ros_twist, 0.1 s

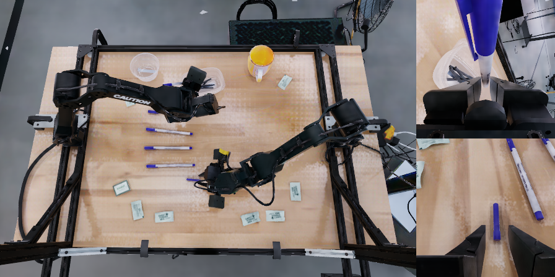R -145 11 32, 7 76 -64, 100 -10 0, 20. L 169 48 105, 82 -12 -55, 47 -40 79, 8. Camera -309 -17 972, 31 1 -95, 1 -100 -1

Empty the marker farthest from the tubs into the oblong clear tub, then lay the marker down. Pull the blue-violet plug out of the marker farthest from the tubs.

right_twist: {linear: {x: 0.000, y: 0.000, z: 0.000}, angular: {x: 0.00, y: 0.00, z: 0.00}}
right_gripper: {position: 0.021}
left_twist: {linear: {x: 0.011, y: 0.002, z: 0.044}, angular: {x: 0.96, y: 0.02, z: -0.44}}
left_gripper: {position: 0.000}
